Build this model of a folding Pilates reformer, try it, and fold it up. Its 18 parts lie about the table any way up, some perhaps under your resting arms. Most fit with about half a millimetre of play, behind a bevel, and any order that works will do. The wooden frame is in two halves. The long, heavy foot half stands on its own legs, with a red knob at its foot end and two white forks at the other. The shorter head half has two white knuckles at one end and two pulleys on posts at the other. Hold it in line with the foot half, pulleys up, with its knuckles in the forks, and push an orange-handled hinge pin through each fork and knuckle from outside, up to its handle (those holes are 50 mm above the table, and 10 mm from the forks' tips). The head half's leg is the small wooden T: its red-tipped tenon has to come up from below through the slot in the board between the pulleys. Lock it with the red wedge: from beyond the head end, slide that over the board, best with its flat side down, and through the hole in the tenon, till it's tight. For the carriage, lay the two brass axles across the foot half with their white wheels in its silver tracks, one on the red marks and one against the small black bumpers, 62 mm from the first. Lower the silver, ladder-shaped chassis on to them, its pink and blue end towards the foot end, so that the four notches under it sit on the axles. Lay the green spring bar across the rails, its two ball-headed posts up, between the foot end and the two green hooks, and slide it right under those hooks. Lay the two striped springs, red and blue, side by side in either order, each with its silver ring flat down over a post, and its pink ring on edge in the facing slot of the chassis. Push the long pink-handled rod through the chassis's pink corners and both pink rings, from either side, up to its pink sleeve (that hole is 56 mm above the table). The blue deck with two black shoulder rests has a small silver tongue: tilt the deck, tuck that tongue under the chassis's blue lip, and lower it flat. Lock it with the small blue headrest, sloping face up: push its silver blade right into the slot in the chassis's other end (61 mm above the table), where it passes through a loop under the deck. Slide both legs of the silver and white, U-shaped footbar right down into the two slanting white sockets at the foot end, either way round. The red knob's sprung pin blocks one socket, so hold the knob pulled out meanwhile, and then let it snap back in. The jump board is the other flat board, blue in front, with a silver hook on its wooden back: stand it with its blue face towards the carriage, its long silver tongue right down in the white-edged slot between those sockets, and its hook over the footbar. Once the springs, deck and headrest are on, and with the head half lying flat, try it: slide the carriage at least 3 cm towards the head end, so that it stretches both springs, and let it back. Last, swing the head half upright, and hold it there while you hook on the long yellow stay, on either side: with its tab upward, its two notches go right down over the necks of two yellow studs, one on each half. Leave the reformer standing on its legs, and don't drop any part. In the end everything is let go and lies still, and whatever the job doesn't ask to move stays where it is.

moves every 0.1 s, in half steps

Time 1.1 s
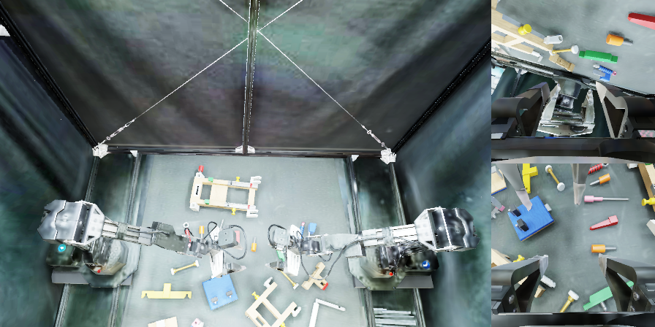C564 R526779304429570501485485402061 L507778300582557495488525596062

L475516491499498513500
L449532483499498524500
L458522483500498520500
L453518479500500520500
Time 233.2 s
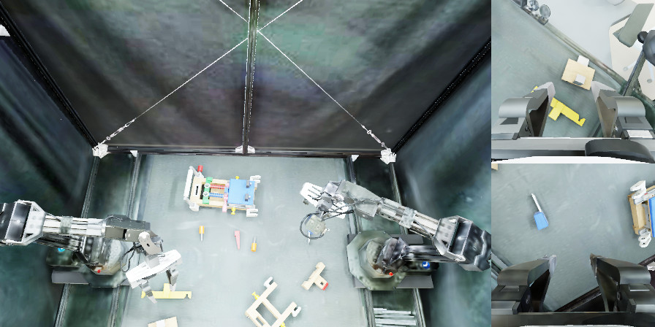C564 R563765341483598511586520454040 L447766267513577438416475451047

L477572460517526483500
L484570470516520487500
L487574476517520489500
L487584479518520490500
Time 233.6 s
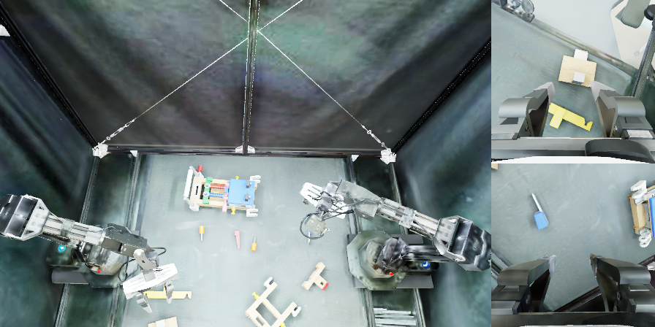C564 R563765341483598511586520454040 L444775262513580442410486459047

L486586480518520490500
L484578484518518490500
L487566490514516492500
L489556492513514493500
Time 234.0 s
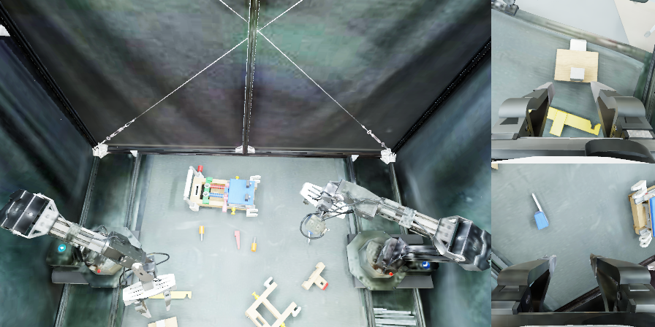C564 R563765341483598511586520454040 L442786259514584448405496468047

L490550496511510497500
L492542497510508499500
L496534496507506499500
L499530496506504500500
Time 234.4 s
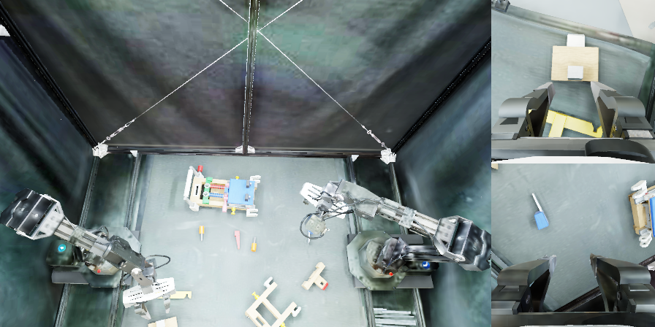C564 R563765341483598511586520454040 L441790257514585450404499471047

L499532496
L500530497
L500530497
L500528497
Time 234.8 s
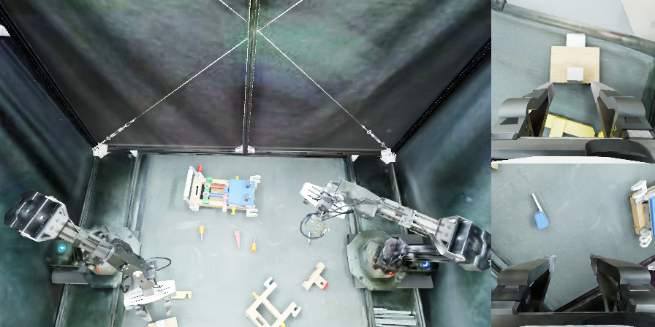C564 R563765341483598511586520454040 L441793256514585450404499472047

L499522499
L497518503
L496516504504504501500
L496514504
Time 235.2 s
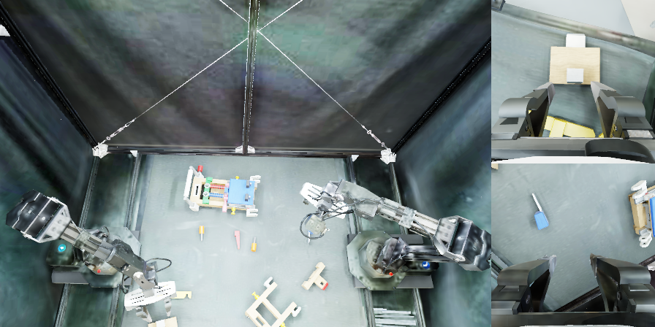C564 R563765341483598511586520454040 L441794256514585450404499472047

L497516506
L497516506
L500510503
L500506503
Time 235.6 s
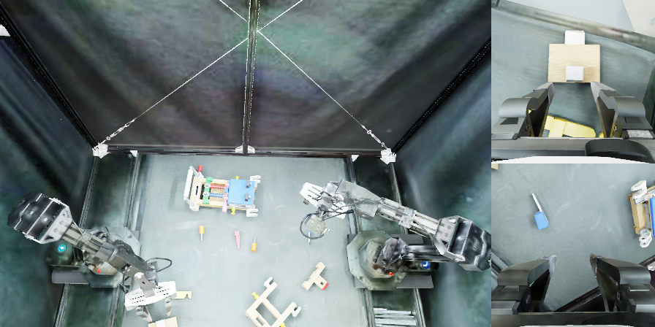C564 R563765341483598511586520454040 L441795256513586451404499473047

hold
hold
hold
hold
L501516490
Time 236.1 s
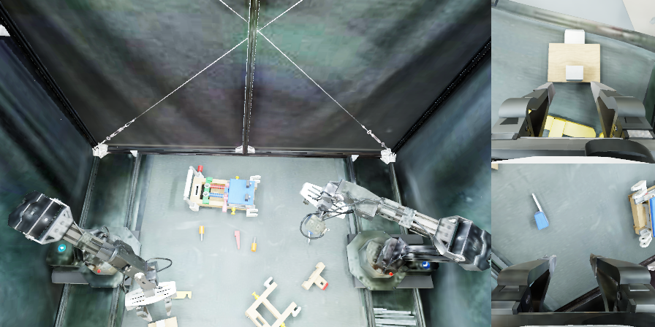C564 R563765341483598511586520454040 L441796256513586451404499473047

L503530480
L503534477
L503532480
L503520486
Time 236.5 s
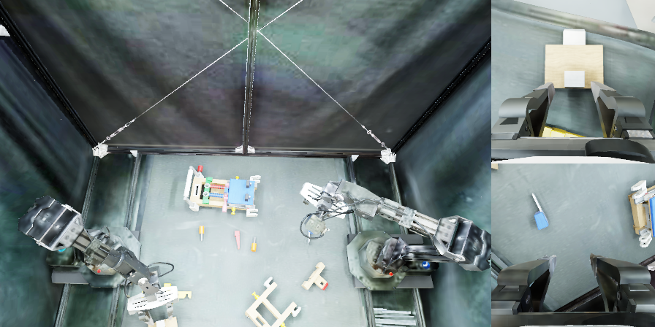C564 R563765341483598511586520454040 L441802253512587452404499474047

L501512490
L500502494
hold
hold
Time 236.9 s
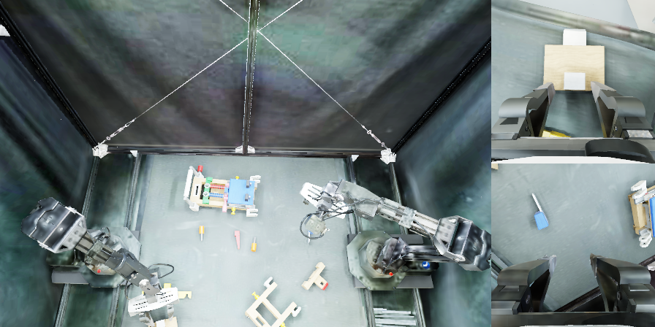C564 R563765341483598511586520454040 L441803252513587452404499473047

hold
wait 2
L501500499501500499464
L501498499500500500464
L500500500500500500477
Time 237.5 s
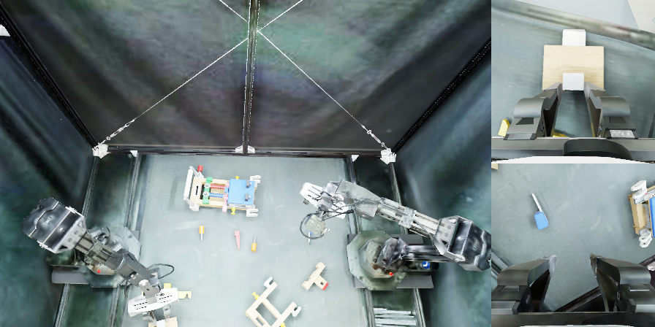C564 R563765341483598511586520454040 L441803252513587452404499473026

L501498499500500500487
L501500499500500500487
L500500500500500500487
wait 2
L500492500
L500482500
L501468499
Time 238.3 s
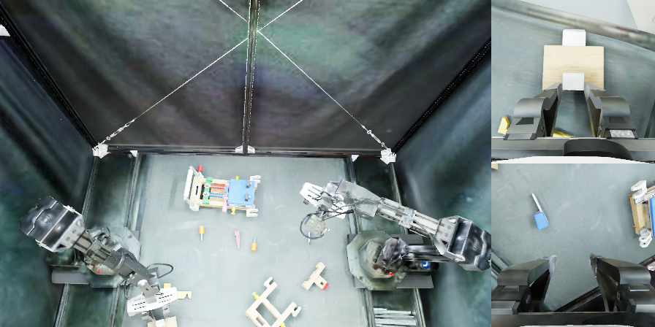C564 R563765341483598511586520454040 L441801253512587452404498473026

L506458497
L506452497
L504450499
L506464500
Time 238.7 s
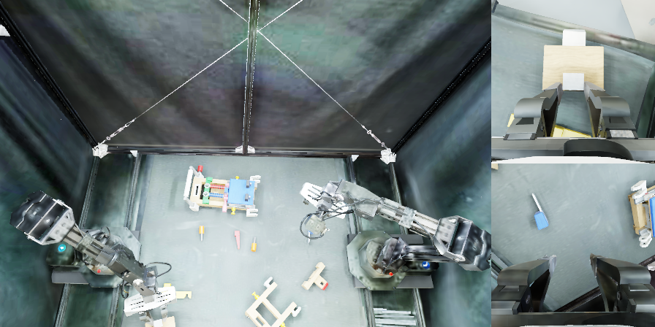C564 R563765341483598511586520454040 L441794252512587452404498473026

L507482499
L506492497
L507494499
L507494499
L507494496
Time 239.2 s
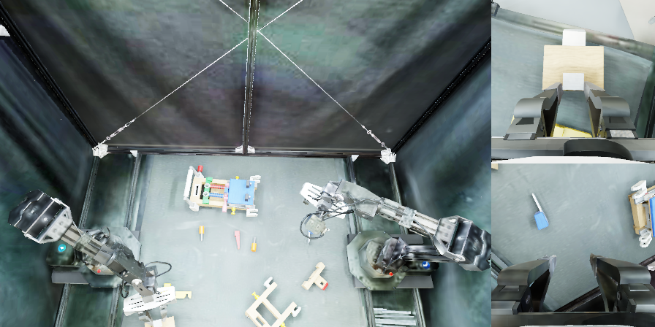C564 R563765341483598511586520454040 L441793252512587452404499474026

L506494497
L504498499
L503498500
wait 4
R484496487499512507500 L492472494493504499490
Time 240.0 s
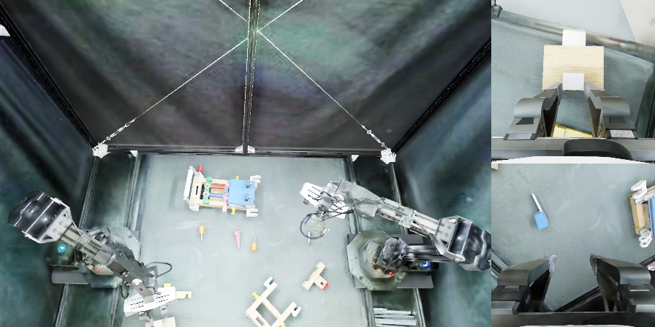C564 R562765341483598511585520452040 L441792252513586451403499474026

R469494477499524513500 L482444490486508497490
R469492475500520514500 L484444490487506496490
R469492475500516514500 L482442490486506497490
R472492475497518514500 L479434490484508499490
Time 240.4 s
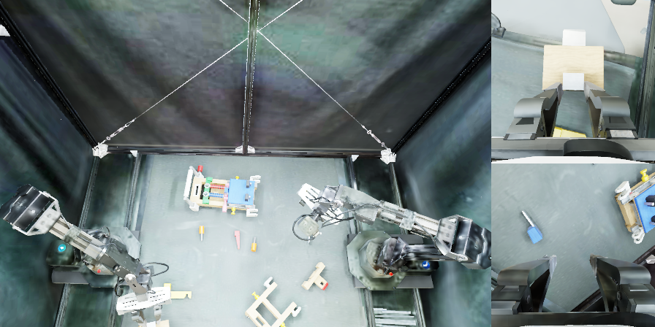C564 R557764338477596513576526441040 L438782250512582444402500478026

R469492469496520516500 L473424490482508499490
R479494476497512511500 L482446493487506499490
R473492470494516514487 L507446490483496508490
R466490463493524518487 L528438486476488518490
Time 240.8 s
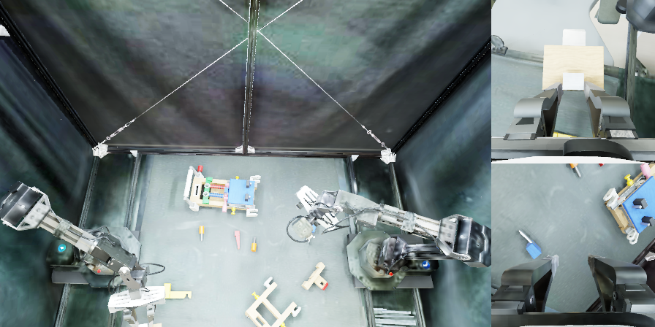C564 R553763334471595514566530431032 L436771248510576436402496480025

R472492466494516514492 L530452490482490516490
R472490460493516516500 L542462492482488518490
R469488458489522520500 L555462490477484523490
R475490463492516517500 L548470494482486518490
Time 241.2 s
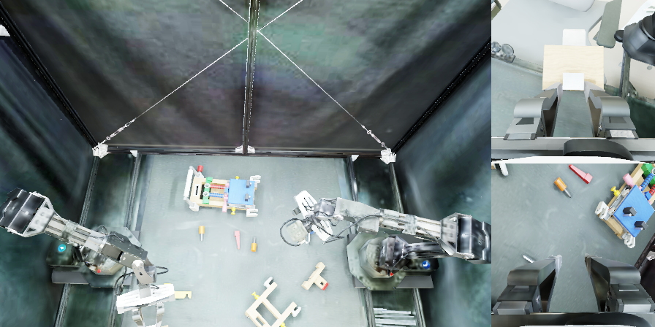C564 R547760328463592513553533421028 L443764247507569428405482473025

R476492462490516516500 L552468499479486516490
R477492458487520516500 L559462497476486516490
R480494460489516514500 L555468501479486516490
R482492459487516516500 L559464506479486513490
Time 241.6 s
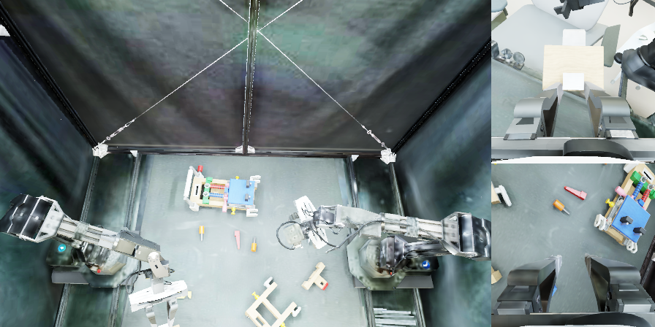C564 R543758322456589512540531414028 L453758247508560421410470468025

R480492458484518516500 L565460509475486514490
R482494459486516514500 L564460510476486513490
R482492456484514513500 L565460517475486511490
R483490455483514514500 L568458520473486507490
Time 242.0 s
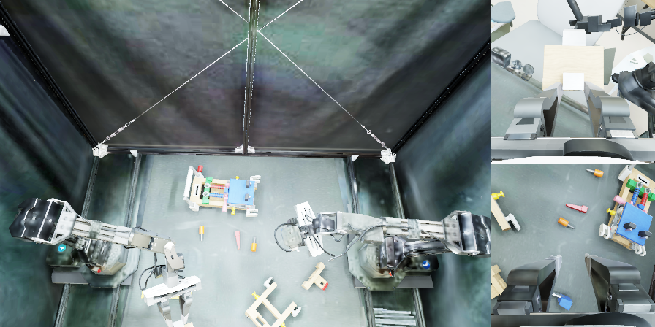C564 R539756315450586509527526407028 L463752249510550414415459466025

R484492453483514514500 L568458523473486507490
R484488453483514514500 L569458530473486507490
R487492453482514513500 L568456534473486504490
R487490453482514513500 L569454538472486503490
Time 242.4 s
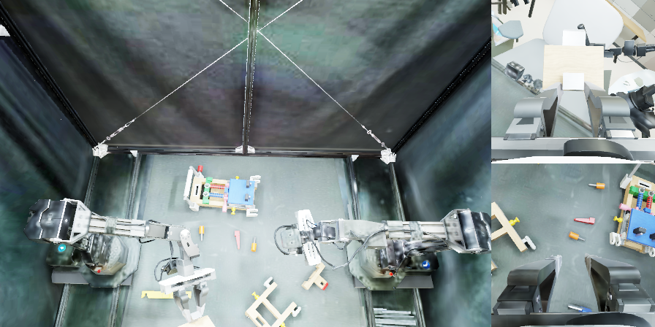C564 R536754308444582505515516402028 L475746255516537409420450466025

R493496467489508508500 L545468525479490501490
R496496470490504507500 L544468530480492500490
R497496472487506507500 L549464538477490500490
R494494466486508508500 L559458551473488499490
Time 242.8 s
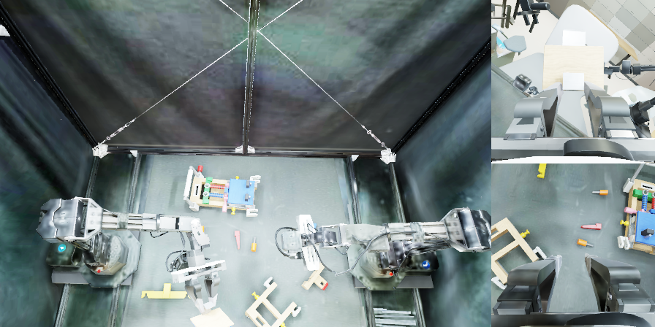C564 R535752303440580502509510401028 L484742261521526406423445468025

R497498475489506506500 L542468537482490499490
R501500484 L540468540482490496490
R503502492 L544464547479490496490
R503504494 L552460561473488496490
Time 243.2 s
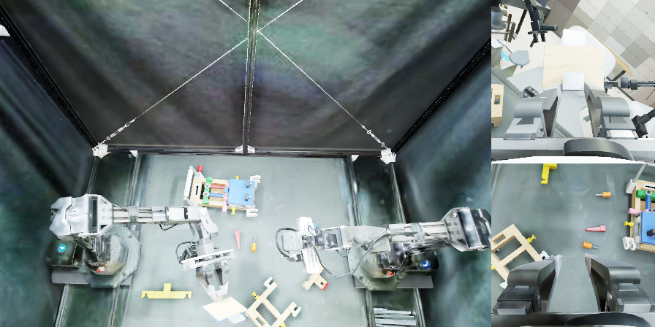C564 R534752302439579501507507400028 L491737268526516405425442470025

R503504494 L537468545482490496490
R503504494 L532470547483490494490
R503502494 L535468552479490493490
L544462566477488491490
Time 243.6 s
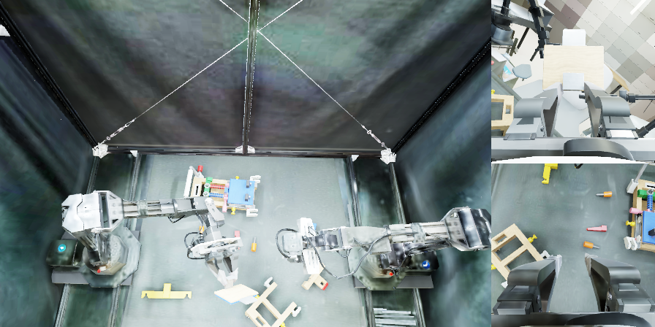C564 R535752301439579501507506400028 L498734277532505405426440472025

L531468551483490492490
L527472552483490492490
L530472561480490492490
L532468575477488491490
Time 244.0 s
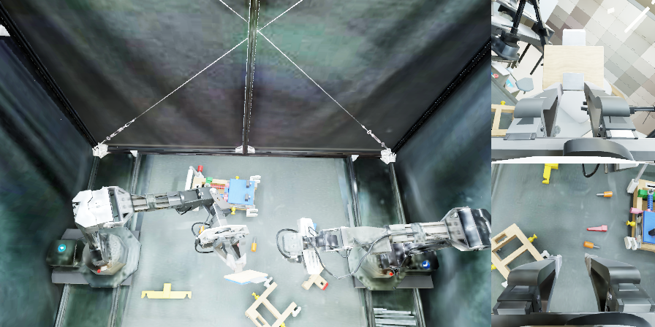C564 R535752301438579500507506400028 L504731287537495407425439473025

L524472558484490493490
L523498548483494497490
L525520548480496503490
L528532554479494504490
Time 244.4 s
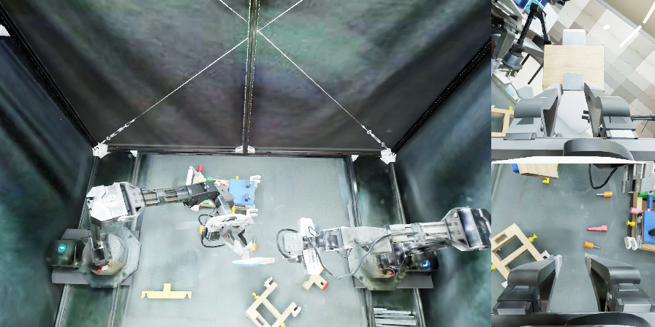C564 R535752301438579500507506400028 L509735297541485410428435478025

L525542548482494507490
L521554535483498511490
L517562525484500513490
L511538517489500508490
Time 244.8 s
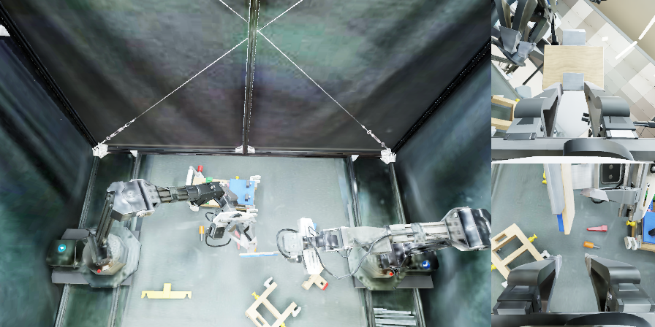C564 R535752301438579500507506400028 L512745301543482412433427483025

L508530517489498506490
L507530516489498506490
L506532511490498507490
L504526513493498504490
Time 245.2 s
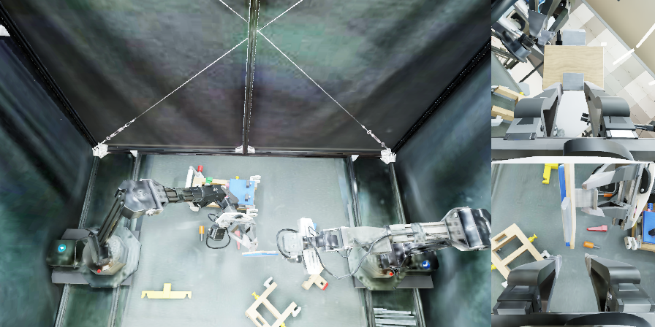C564 R535752301438579500507506400028 L513753303544480413438423486025

L503516511493498501490
L501510510493498501490
L501502510
L501502507496500499490
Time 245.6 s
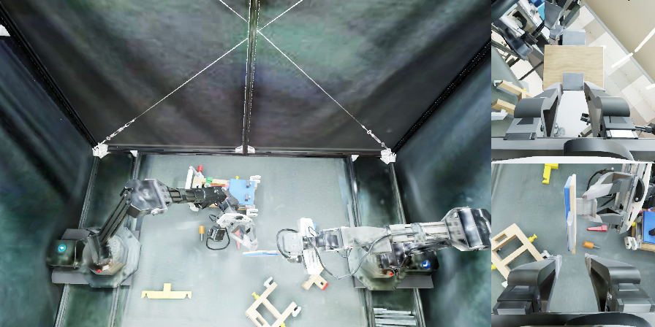C564 R535752301438579500507506400028 L514758304545478413440421489025

L500502508496498499490
L501502507496498501490
L500502508
L500496506
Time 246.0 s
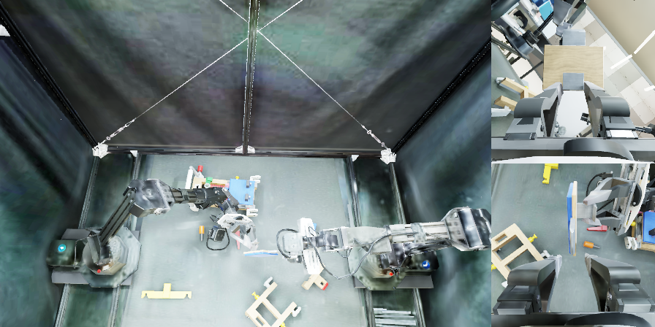C564 R535752301438579500507506400028 L514760304545478414442419490025

L499492504
L497488506
L499486504
L499486504
L499488504
L499488504
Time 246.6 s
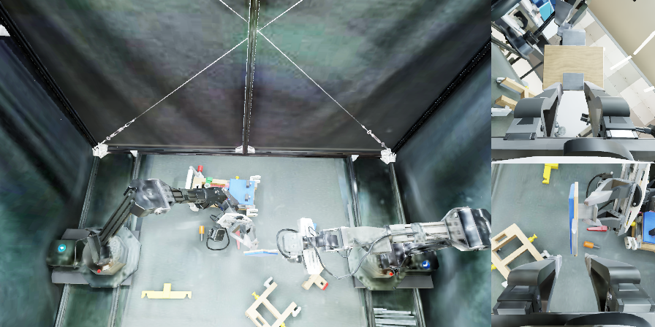C564 R535752301438579500507506400028 L514760305546478414442419490025

L499488501
L500490500
L499492499
L499494499
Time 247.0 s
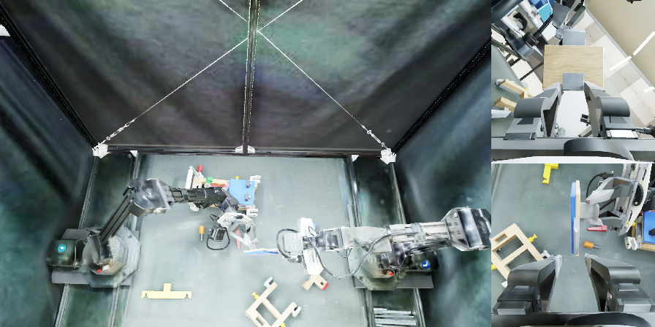C564 R535752301438579500507506400028 L514759305546477414441420490025

hold
hold
hold
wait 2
R490510501
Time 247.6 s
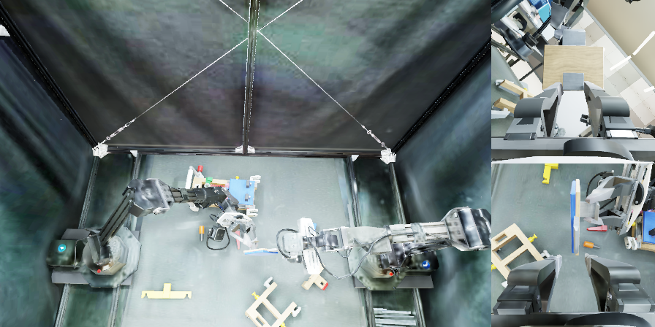C564 R535752301438579500507506400028 L514759305546477414441420490025

R482518501503500500500
R477526503
R479526501
R483522500
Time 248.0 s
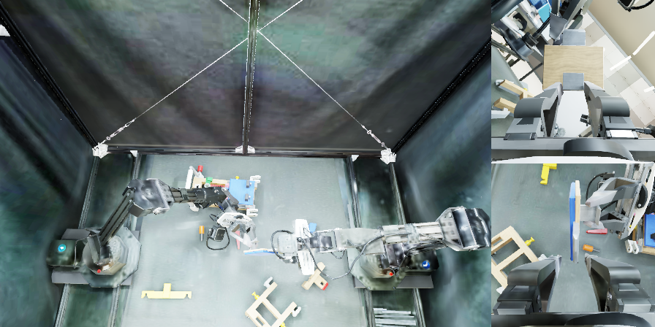C564 R531756301438579501507507401028 L514759305546477414441420490025

R487520499
R489518500
R489518500
R490516501
